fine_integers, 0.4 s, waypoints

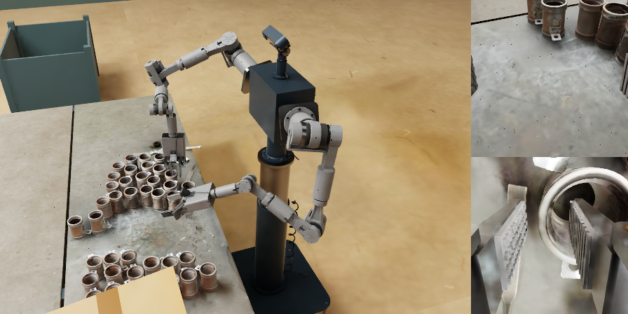R 425 -115 83, 0 -1 -100, 94 -34 0, 26. L 530 187 165, 81 -43 -40, -46 -89 2, 81. Base. Camera 707 1475 1260, -27 -78 -56, -94 33 0
42543,-11457,8345,25656,17983,-89,2638,52992,18699,16480,23583,-5591,15349,8060,0,0,0

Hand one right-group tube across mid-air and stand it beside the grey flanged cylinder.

42443,-11461,7561,25648,17988,-132,2754,52992,18698,16481,23581,-5594,15348,8060,0,1,-1
